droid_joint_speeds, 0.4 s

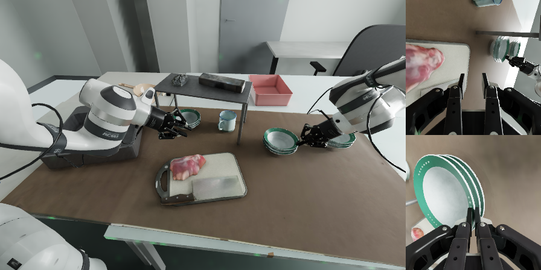R joints 2 3 -6 -134 53 138 -20, 545 -348 77, 22 52 -82, -32 -76 -57, 7. L joints -21 -24 -8 -151 -78 146 12, 435 138 199, 32 -71 -63, 26 -57 78, 30. Camera -73 3 623, 75 11 -65, 12 -99 -2

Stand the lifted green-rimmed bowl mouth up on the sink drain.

[-0.01, -0.14, -0.02, 0.02, -0.14, -0.10, 0.16, 1.00, 0.00, 0.01, 0.00, 0.01, 0.00, 0.00, 0.00, 0.65]
